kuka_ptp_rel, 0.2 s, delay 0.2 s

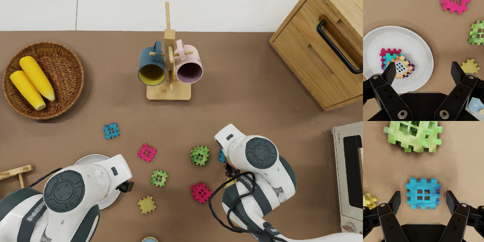R joints -6 16 28 -128 -11 143 -51, 497 -166 13, 0 2 -100, 99 -12 0, 76. L joints -13 -8 -12 -139 -2 131 -3, 433 213 116, -1 2 -100, -32 -95 -2, 87. Camera 487 4 911, 15 -1 -99, -2 -100 1

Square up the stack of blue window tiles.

R: PTP_REL {A1 -0.11, A2 -0.39, A3 0.15, A4 0.04, A5 0.35, A6 -0.40, A7 -0.16}
R: GRIP(87.6)
